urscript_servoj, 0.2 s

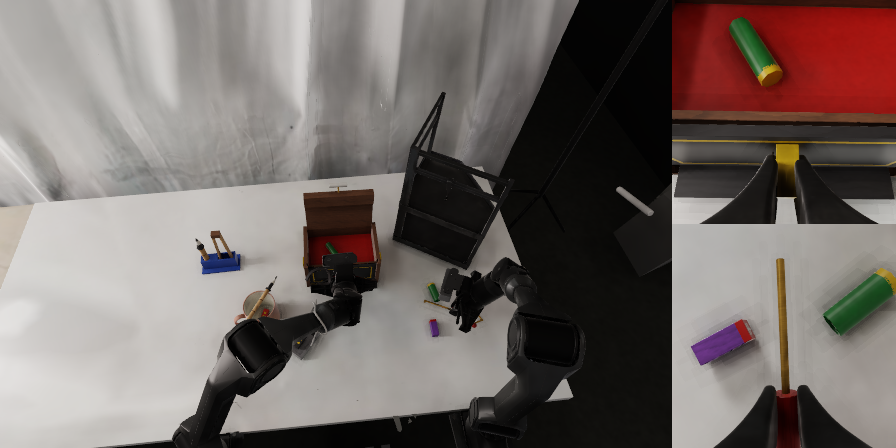R joints -14 94 -47 26 50 -97, 270 -302 56, 8 29 -95, 90 -44 -6, 13. L joints -56 119 -77 63 38 -101, 382 -24 71, 69 -3 -72, -3 -100 1, 12. Camera -121 25 1057, 56 -4 -82, -9 -100 -1
servoj([-0.2376, 1.6475, -0.8194, 0.4537, 0.8719, -1.7007]) # right
rq_move(221) # right
servoj([-0.9779, 2.0827, -1.3514, 1.0943, 0.6681, -1.7564]) # left
rq_move(225) # left

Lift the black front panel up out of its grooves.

rq_move(255) # right
servoj([-0.9795, 2.0269, -1.3726, 1.0238, 0.7073, -1.6556]) # left
rq_move(255) # left
